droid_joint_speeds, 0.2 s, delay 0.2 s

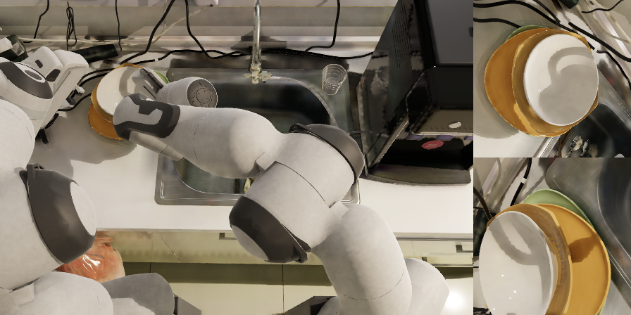R joints 46 33 2 -108 65 177 65, 524 228 369, 37 49 -79, -47 -63 -61, 41. L joints 17 -2 7 -136 -42 135 58, 490 409 462, 33 -38 -87, 58 -65 50, 21. Camera -27 3 1343, 38 2 -92, 2 -100 -1

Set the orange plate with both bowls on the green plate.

[0.00, 0.00, 0.00, 0.00, -0.02, 0.00, 0.02, 0.46, 0.00, 0.00, 0.00, 0.00, 0.00, 0.00, 0.00, 0.72]
